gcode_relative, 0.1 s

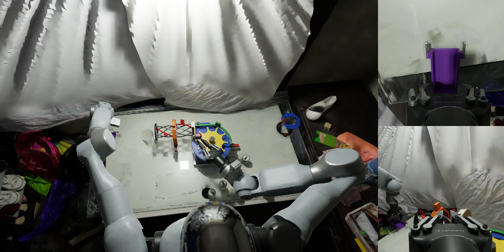R 436 -31 271, 83 54 -15, 52 -84 -16, 15. L 616 527 21, 5 34 -94, -99 14 0, 68. Camera 14 46 1230, 46 -3 -89, -8 -100 0

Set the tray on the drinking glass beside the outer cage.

T1 G91 G1 X0.0 Y0.0 Z0.0 A0.0 B0.0 C0.0 S14.8
T2 G91 G1 X0.4 Y0.5 Z-2.2 A0.0 B0.0 C0.0 S67.1
